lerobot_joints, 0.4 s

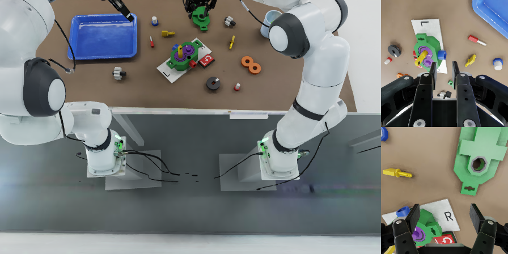R joints 26 26 4 -91 12 118 4, 561 -21 109, -10 18 -98, 36 -91 -21, 78. L joints -1 -25 -10 -132 -30 105 -125, 410 252 261, -5 -42 -90, 78 55 -30, 25. Camera -281 14 1001, 31 -1 -95, 1 -100 1
{"right_j1.pos": 26.5, "right_j2.pos": 26.0, "right_j3.pos": 3.8, "right_j4.pos": -91.5, "right_j5.pos": 11.6, "right_j6.pos": 118.1, "right_j7.pos": 3.8, "right_grip.pos": 88, "left_j1.pos": -1.3, "left_j2.pos": -25.1, "left_j3.pos": -9.8, "left_j4.pos": -131.5, "left_j5.pos": -30.1, "left_j6.pos": 104.9, "left_j7.pos": -125.2, "left_grip.pos": 28}

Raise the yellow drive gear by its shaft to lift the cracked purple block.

{"right_j1.pos": 30.4, "right_j2.pos": 11.6, "right_j3.pos": 5.3, "right_j4.pos": -111.8, "right_j5.pos": 8.5, "right_j6.pos": 132.6, "right_j7.pos": 4.0, "right_grip.pos": 48, "left_j1.pos": -1.3, "left_j2.pos": -25.1, "left_j3.pos": -9.8, "left_j4.pos": -131.5, "left_j5.pos": -30.1, "left_j6.pos": 104.9, "left_j7.pos": -125.2, "left_grip.pos": 27}
